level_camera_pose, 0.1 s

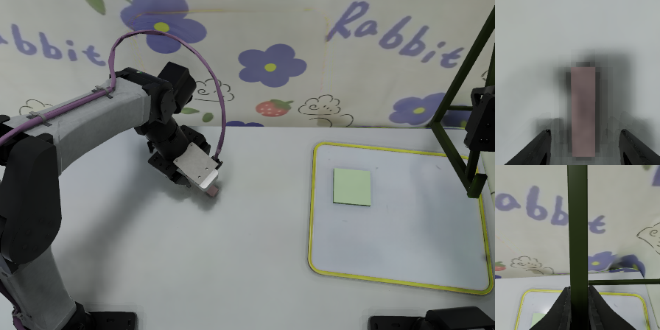R 299 388 248, 5 58 82, 100 0 -6, 9. L -121 676 250, 27 94 -22, -62 -1 -78, 47. Camera 715, -1 93 37, 100 2 0
R575597312505558582600500494009 L470669312527594478438499422047

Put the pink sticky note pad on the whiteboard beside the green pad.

R575597312505558581600500494000 L471672312527594479438500421046
